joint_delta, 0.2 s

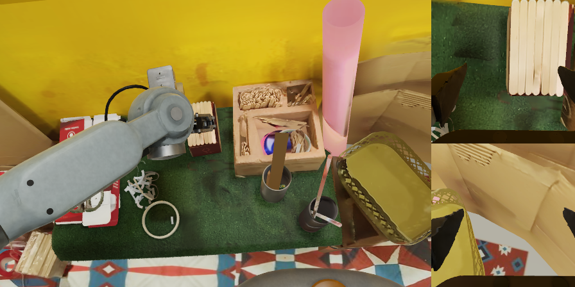R joints -101 45 55 126 46 -36 -6, 405 -337 136, 76 21 -62, 25 -97 -2, 92. L joints 139 22 -88 -111 -138 22 -51, 468 318 104, 33 4 -94, 15 -99 1, 87. Camera 149 182 873, 34 8 -94, 3 -100 -7

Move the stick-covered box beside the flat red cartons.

L504534495515476494487499
